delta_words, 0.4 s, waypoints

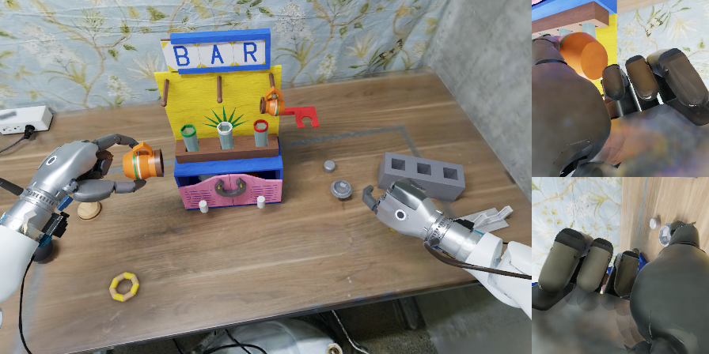R 266 647 407, 16 52 84, 82 41 -41, 52, tips -59 -129 237, -58 -194 238, -22 -139 139, -2 -145 133, 13 -153 127. L -251 531 398, 58 71 41, -22 -35 91, 57, tips -58 137 219, -60 210 220, -21 150 135, -3 156 125, 14 163 110. Camera 793, 0 82 58, 100 0 0

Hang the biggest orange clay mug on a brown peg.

R right 47 down 61 near 30 tipaway 19 ccw 10 tipright 17 open 3t500500500i500500500 L right 49 up 34 away 41 tipaway 7 cw 4 tipright 16 close 43i500500500r500500500
